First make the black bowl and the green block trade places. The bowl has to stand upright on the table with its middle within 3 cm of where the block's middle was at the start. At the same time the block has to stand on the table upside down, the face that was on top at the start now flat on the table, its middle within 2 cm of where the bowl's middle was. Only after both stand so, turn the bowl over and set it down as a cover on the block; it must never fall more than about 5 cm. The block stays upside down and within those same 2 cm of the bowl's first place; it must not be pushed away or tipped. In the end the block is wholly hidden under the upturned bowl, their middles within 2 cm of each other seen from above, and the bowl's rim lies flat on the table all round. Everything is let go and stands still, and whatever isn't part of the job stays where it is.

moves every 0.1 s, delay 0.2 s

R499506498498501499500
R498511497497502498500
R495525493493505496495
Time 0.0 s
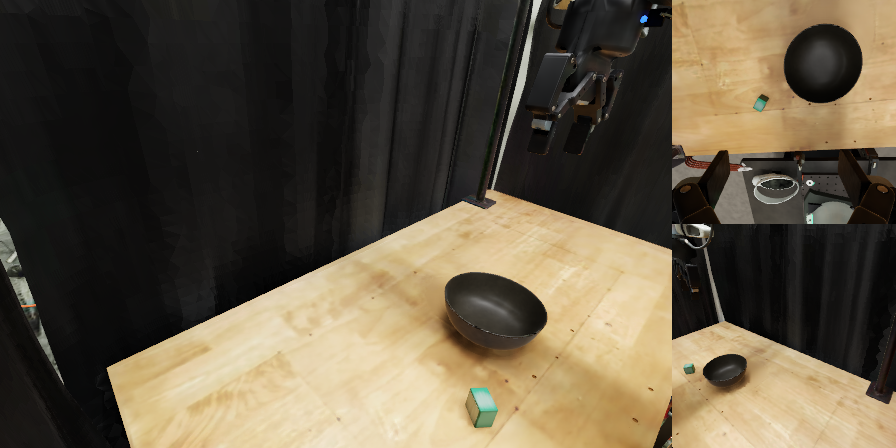C529 R568534355490599488584514552087e654444276

R491536489489507494495
R490532489490507495500
R488535488488507495495
R486536488488508495495
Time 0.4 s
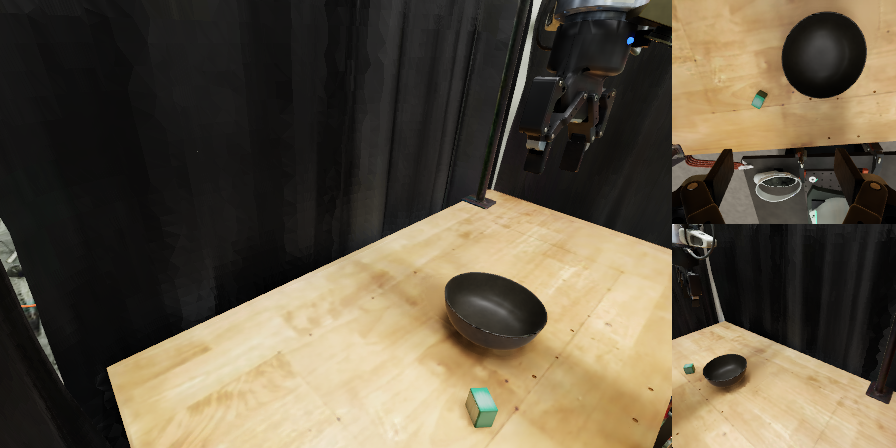C529 R568541353494598484586514549082e651444279

R485537487487510494500
R483540487486510493495
R481542488485510493495
R480542488485510493500
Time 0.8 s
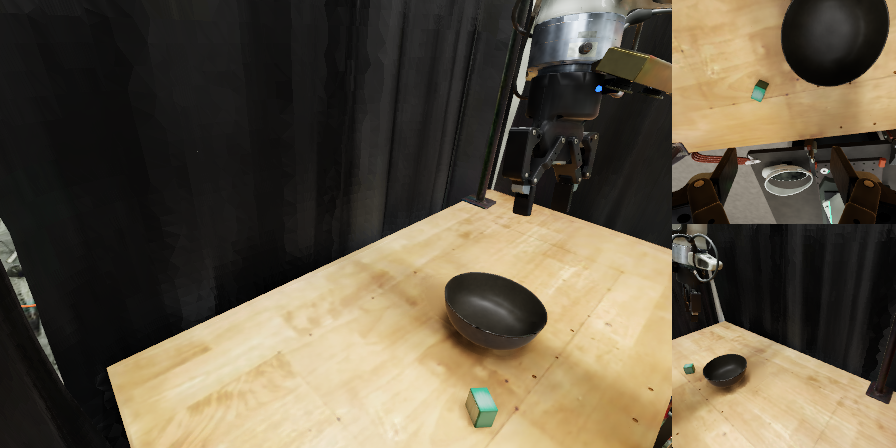C529 R567553349498596473590513542077e645444286

R480542488484511493495
R481542488484511493495
R481540488484510492500
R481540488484510492500
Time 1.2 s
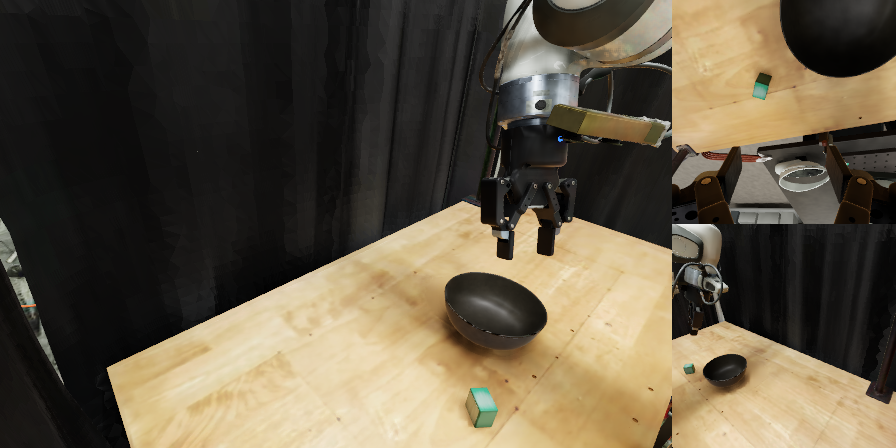C529 R564567345502592461594512532069e636448296

R480540488484510492500
R480540488484510492500
R481541488485510492500
R481541488485510492500
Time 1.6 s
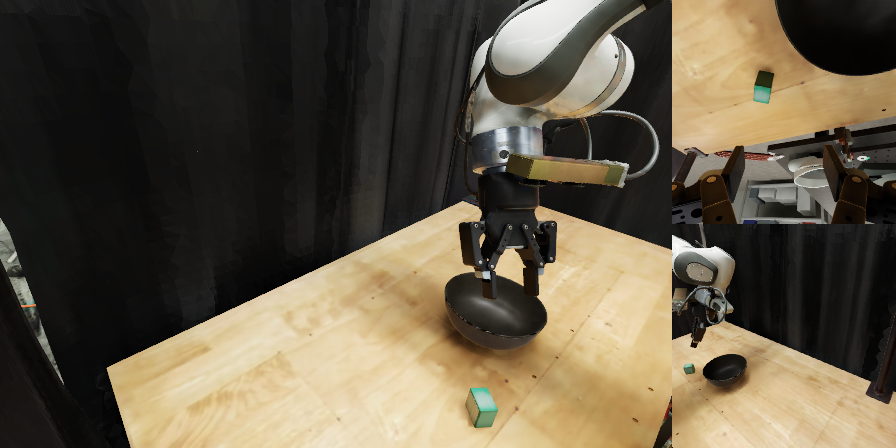C529 R561581341505585448597508522067e627453307

R481539488486509493500
R483527492489507495500
R484522494491506496500
R485516495493505497500
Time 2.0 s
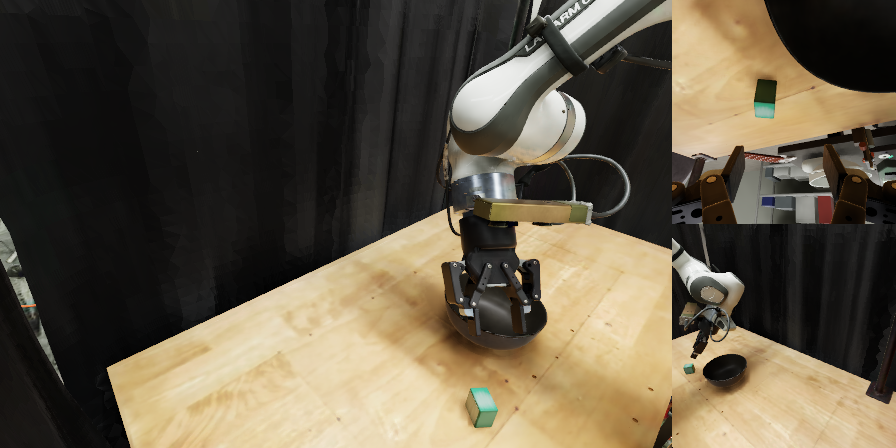C529 R559594337506578437599504514067e619462316

R486513495494505497500
R487511495494504497500
R488509495495504497500
R489506496496504498500
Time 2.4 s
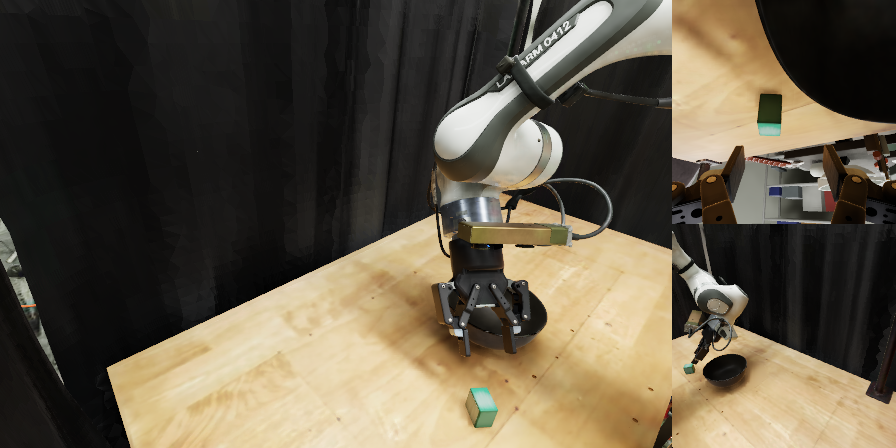C529 R557602335506574433599502511067e615467321

R490505497496503498500
R490504497497503499500
R490504497497503499500
R490505497497503499500
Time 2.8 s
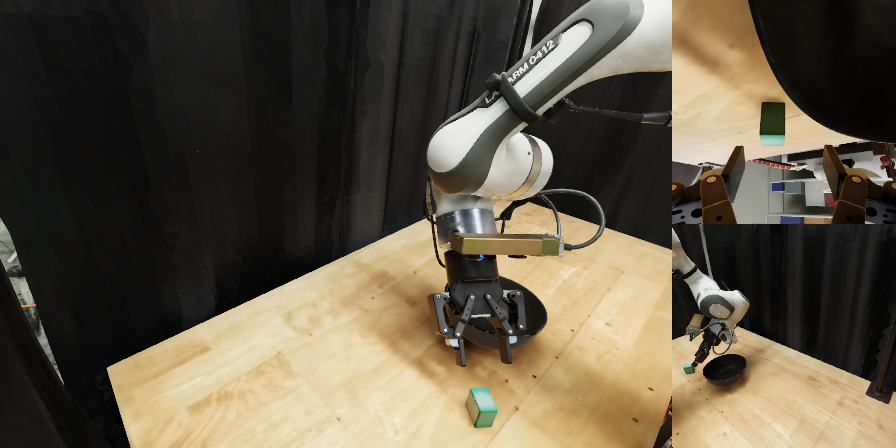C529 R556605334506573431600501510067e613470323

R490503498498503499500
R491501499498503499500
R491499500498503499500
R491497500499503499500
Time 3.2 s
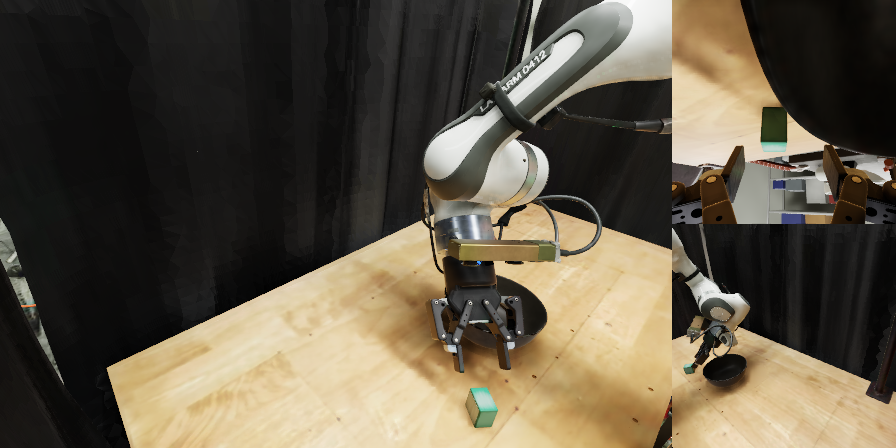C529 R556607333506571430600500509067e612472324

R491497500
R492496500
R493497500
R496498499
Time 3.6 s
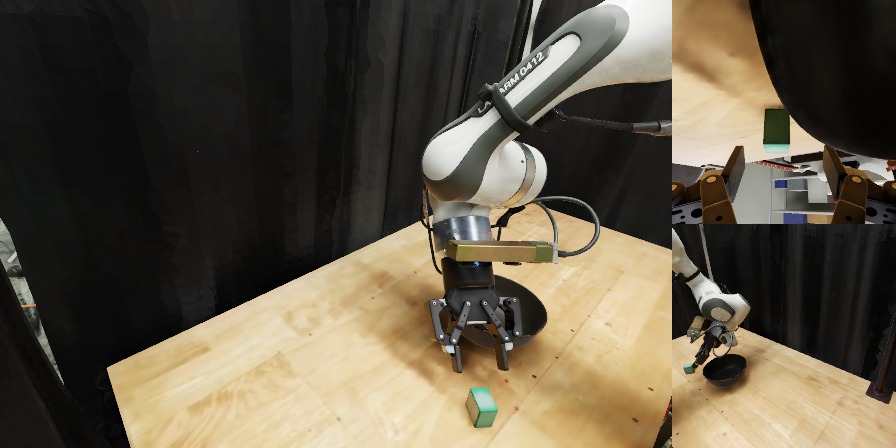C529 R555607333506571430600500508067e612472324

hold
hold
hold
hold
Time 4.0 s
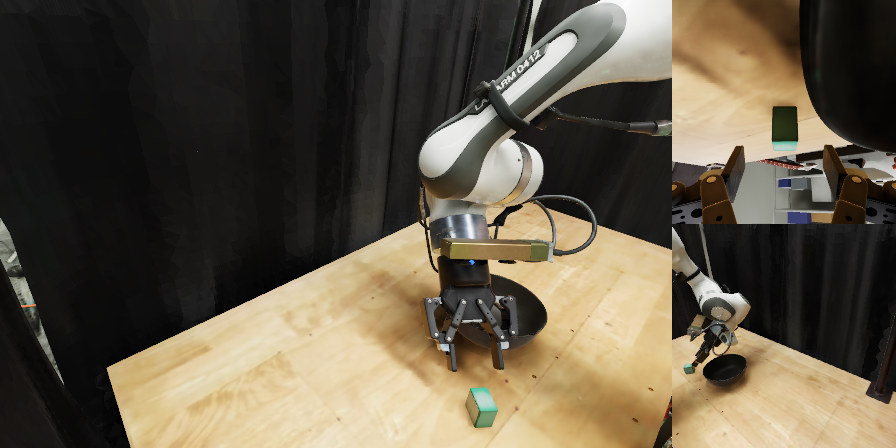C529 R553607333505571430600499506067e611473324

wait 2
R501502499
R501504497
R502509493
R502514489
R502513490
R502515489
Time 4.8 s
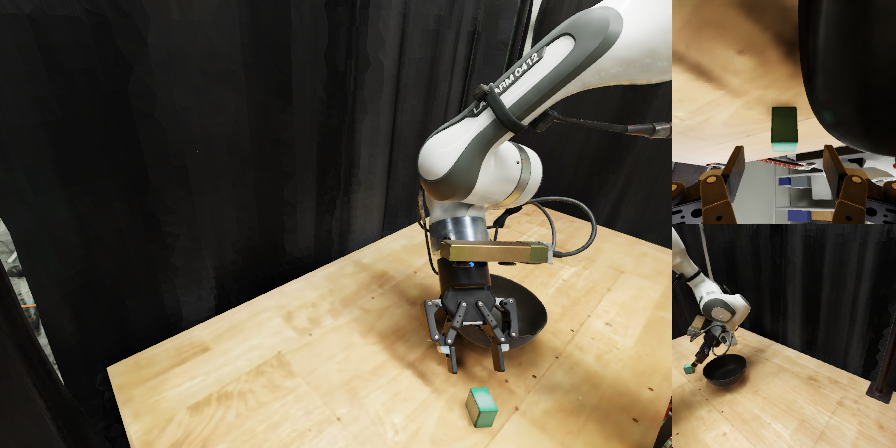C529 R553608332505570429600499506067e611473324

R502515490
R502513491
R502512491502501502500
R502512492502501502500
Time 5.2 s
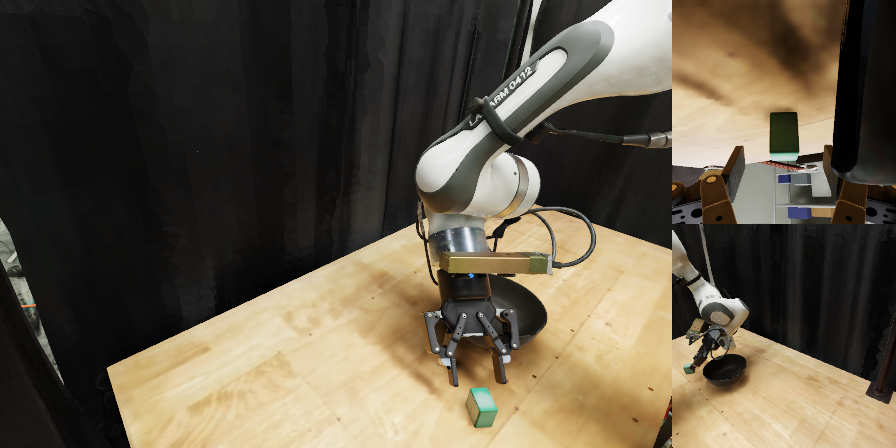C529 R553611330506569428600498506067e610475325

R502510493502500502500
R502510493503500502500
R502510493503499502500
R502509494503499503500
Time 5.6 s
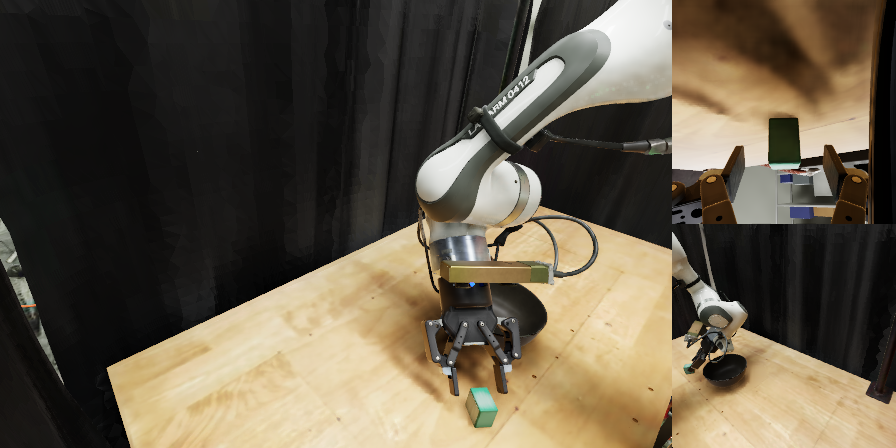C529 R554613328506569428600498505067e609475325

R502508494503499503500
R502507496502499503500
R502506497502499503500
R502505498502499503460
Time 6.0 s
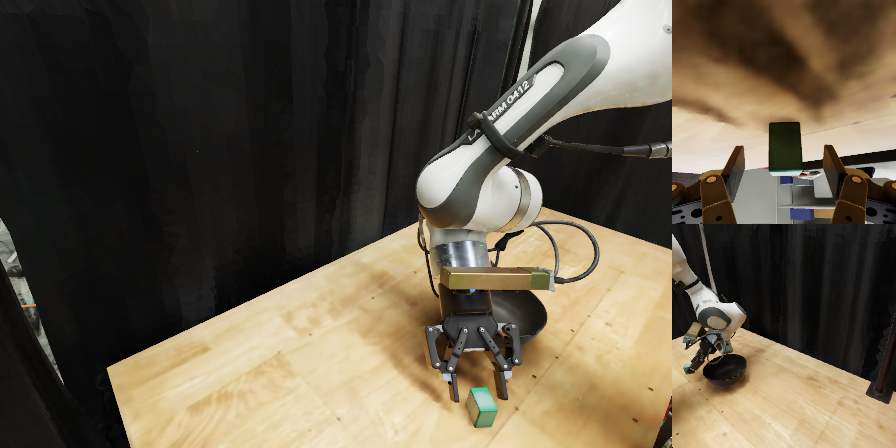C529 R553614326506569428600498505067e609476325

R502505499502499503460
R502504499502499503460
R502504499503499503460
R502503498502499502460
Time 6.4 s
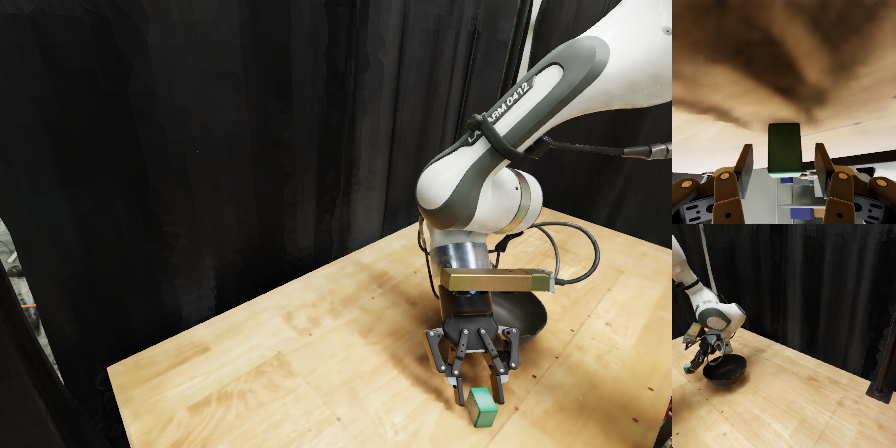C529 R553615326505569428600498505049e609476325

R502501498501499501467
R502500499501500501472
R502500499501500501472
R502500499501500501472
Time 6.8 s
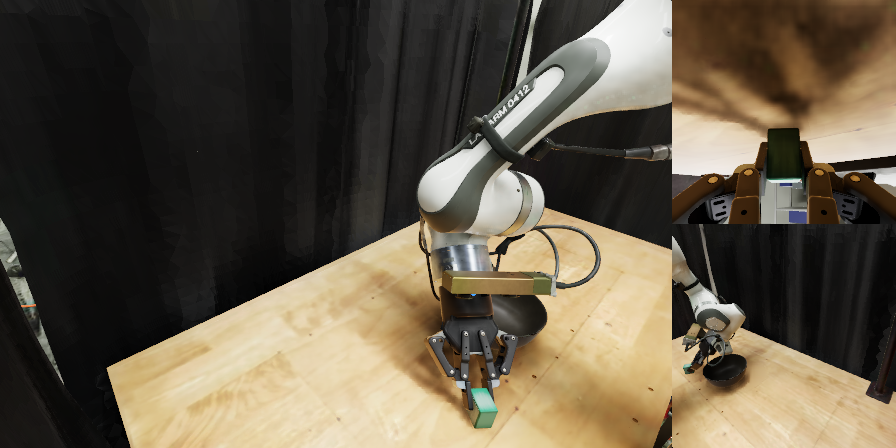C529 R553615326505570429600499506028e609476325

R502500499
R502500499
R502500499
hold
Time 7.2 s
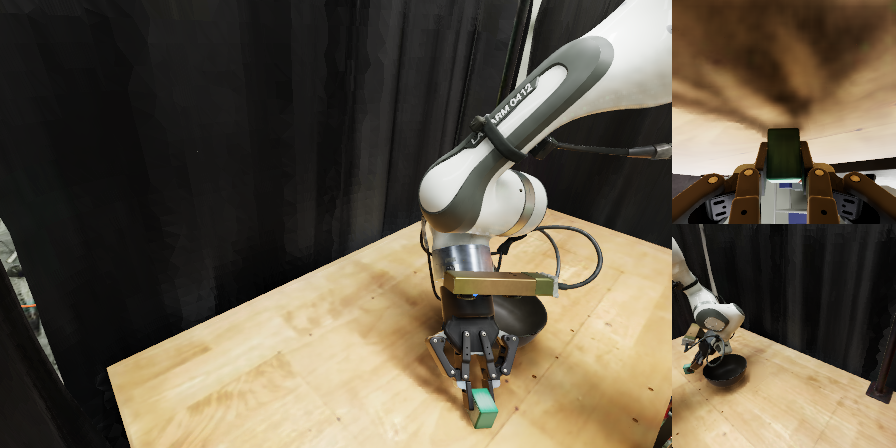C529 R554615326504570429600500506028e609475325

hold
hold
hold
hold
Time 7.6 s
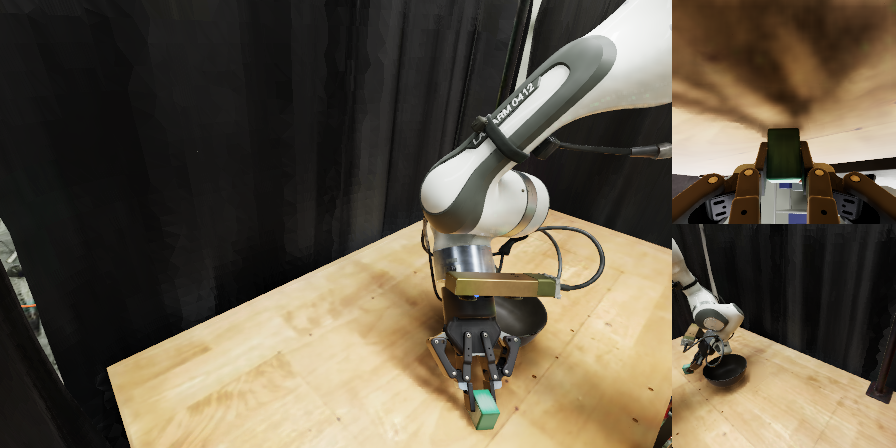C529 R554615326504571429600500506028e609474324

R500497501502501499490
R500493501503501499490
R499486503508503497490
R499478504512504496490
R496472507517506494490
R495467509520507492490
R495469513523508490490
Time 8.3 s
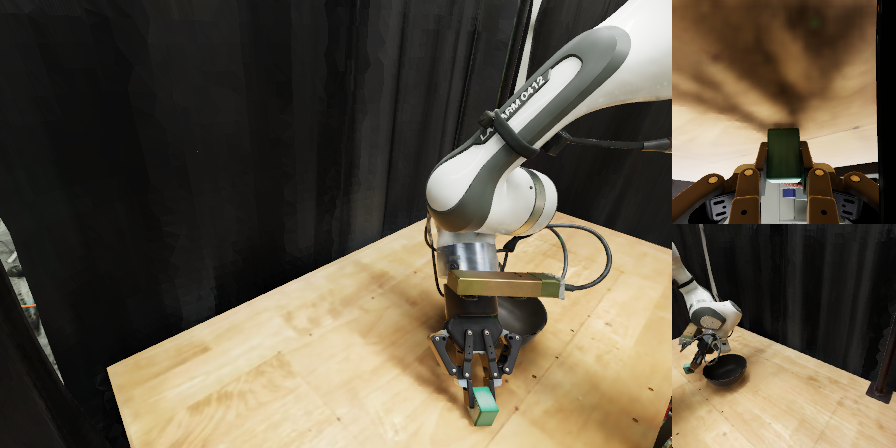C529 R553614327502575434600500503028e610471322

R495473517525508490490
R495478519526508490490
R494482520526509490490
R494485521526509490490
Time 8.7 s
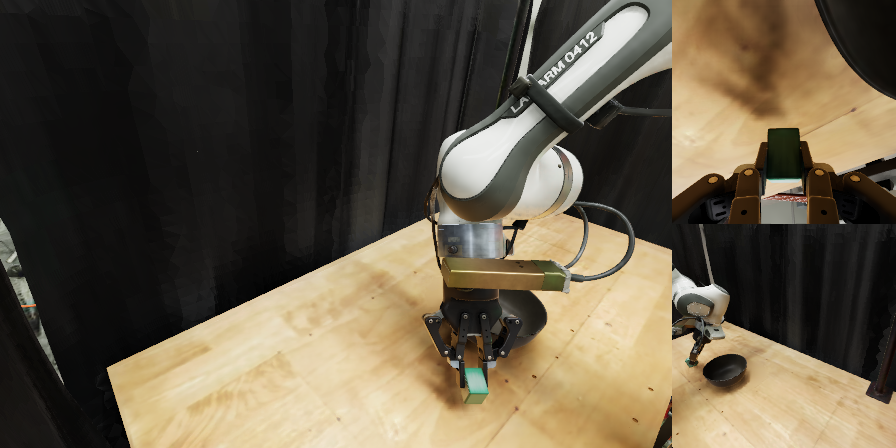C529 R550608331503587451600494495028e613463312

R492487522525510490490
R491488523525510490490
R490489523525510491490
R490490524526510491490
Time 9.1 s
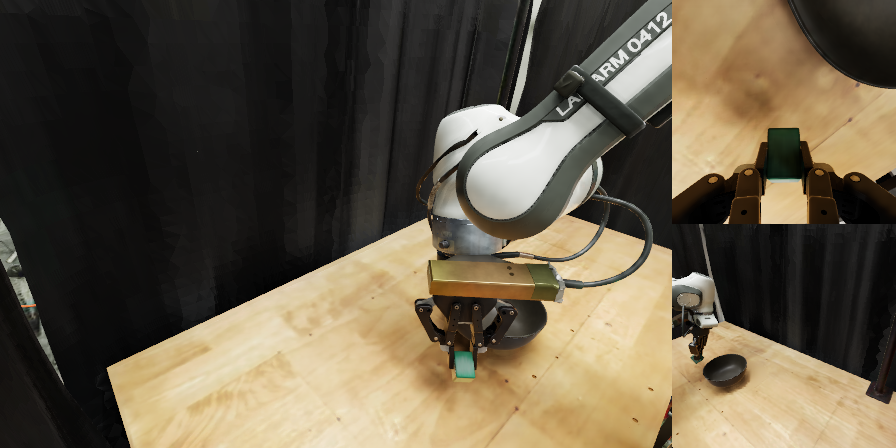C529 R548605337508596475598488484028e613459305

R490491524526510492490
R489492524526510492490
R488493525526510492490
R486495527526510492490
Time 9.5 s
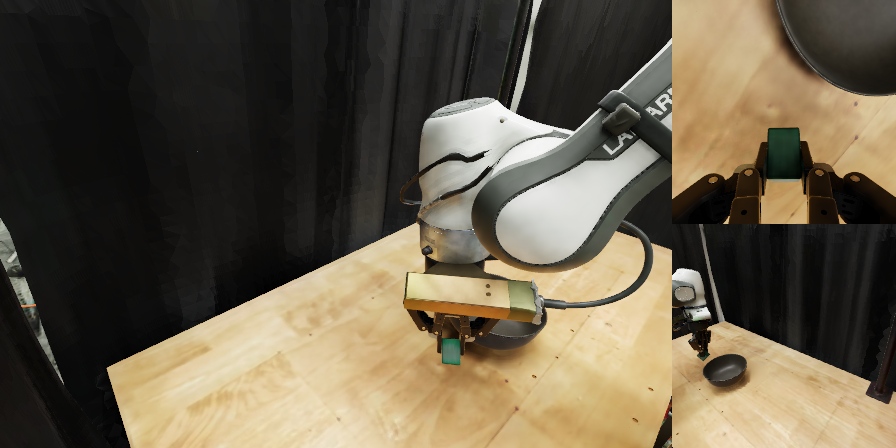C529 R545604343514599498595486473028e611459299

R483498529527510492490
R481501532528511492490
R481503533528511491490
R481504534529511490490
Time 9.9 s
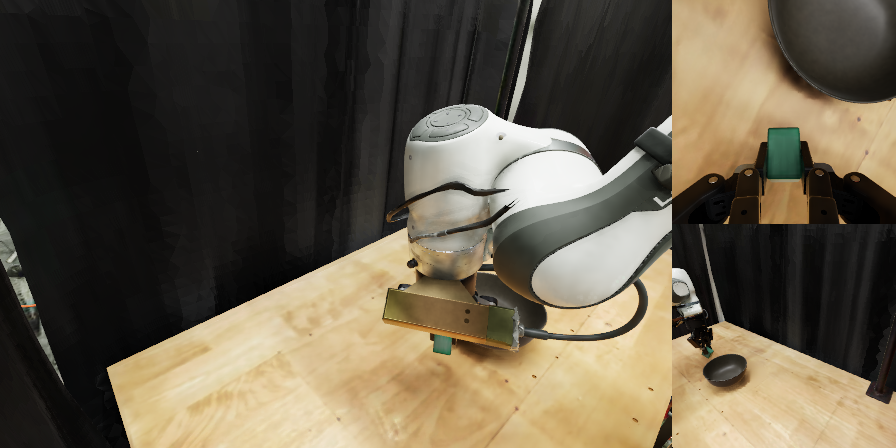C529 R544603347521596520592488461028e607460294

R480503535529510490490
R480503535529510490490
R479503535529509491490
R480503532525508492490
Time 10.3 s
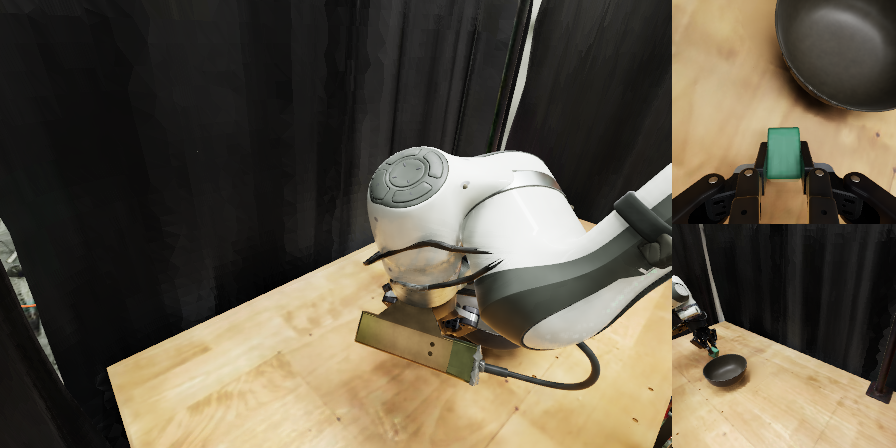C529 R541605353530587538587492451028e598466289

R481504528522506493490
R484505524517504495490
R486505520513503496490
R488504517510502497490
